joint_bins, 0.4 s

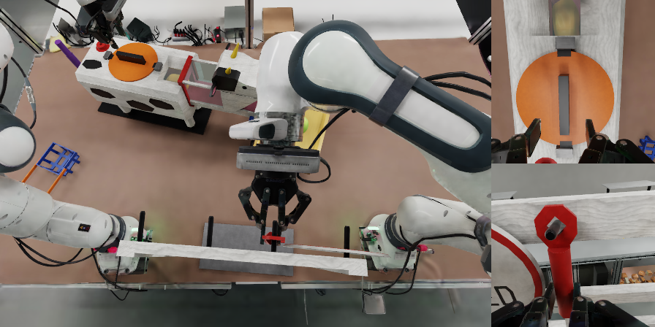R joints -12 -22 63 -103 76 60 -108, -52 -26 564, -89 8 -44, 10 99 -3, 21. L joints -11 4 1 -90 -3 97 97, 583 441 434, 0 0 -100, -97 25 0, 51. Camera -85 10 1040, 35 2 -94, 0 -100 -2

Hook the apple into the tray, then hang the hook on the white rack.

128 128 128 128 128 128 128 93 128 128 128 128 128 128 128 153
